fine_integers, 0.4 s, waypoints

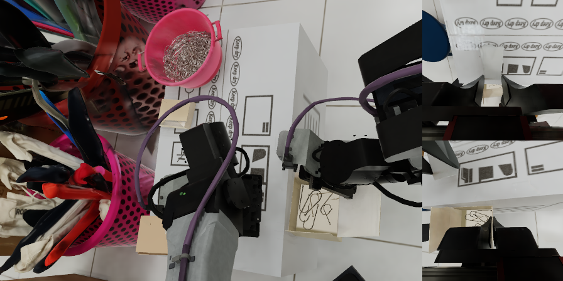R 190 73 -36, 57 64 -51, 68 -72 -15, 2. L 209 179 46, 30 32 -90, 73 -69 0, 42. Camera 0 5 697, 46 20 -86, -55 -70 -46
19047,7348,-3558,-22450,-7859,-11741,183,20859,17882,4613,-26637,-11486,-6168,4176

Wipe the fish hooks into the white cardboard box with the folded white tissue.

19175,7579,-3367,-22396,-7812,-11861,26,19534,20263,5895,-27631,-10607,-4703,0
